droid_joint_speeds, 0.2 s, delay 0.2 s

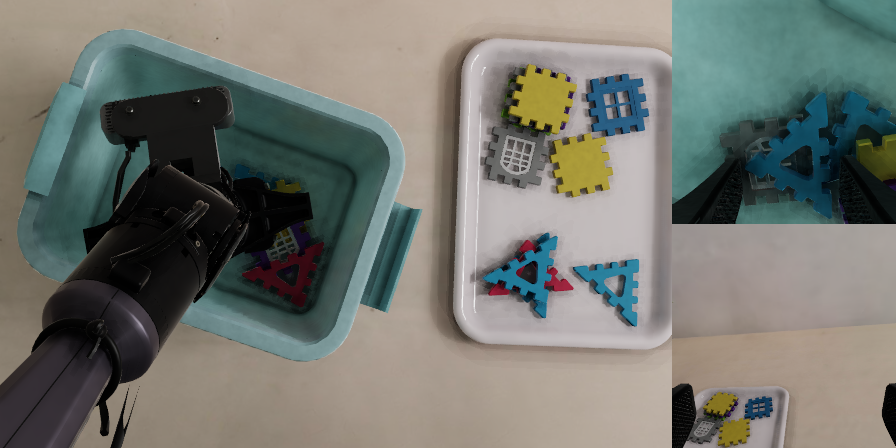R joints -3 -1 0 5 12 2, 188 -281 225, 99 11 -12, 9 -99 -12, 100. L joints -29 109 -57 4 38 -40, 301 163 23, 8 2 -100, 20 -98 0, 52. Camera 264 103 729, 5 -6 -100, 3 -100 7

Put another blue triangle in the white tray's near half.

[0.00, 0.00, 0.00, 0.00, 0.00, 0.00, 0.00, 0.00, 0.00, 0.00, 0.00, 0.00, 0.00, 0.49]
